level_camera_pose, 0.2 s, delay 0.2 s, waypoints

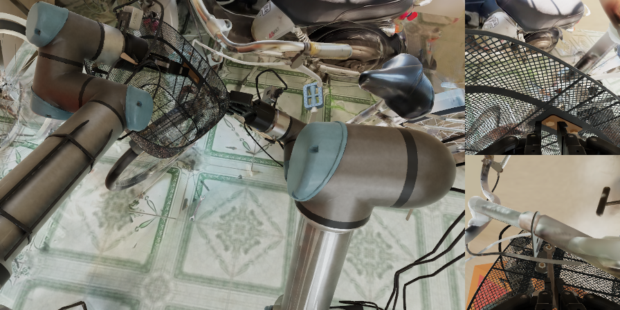R -35 665 516, -87 -48 15, -42 85 31, 8. L -114 617 545, 67 69 28, 68 -41 -60, 22. Camera 1304, 2 89 46, 100 -2 0
R491666379413452515458585531008 L471654386567569528568459440022

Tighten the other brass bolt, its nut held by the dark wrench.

R491666379414452515458585531000 L471654386559572536571475434000
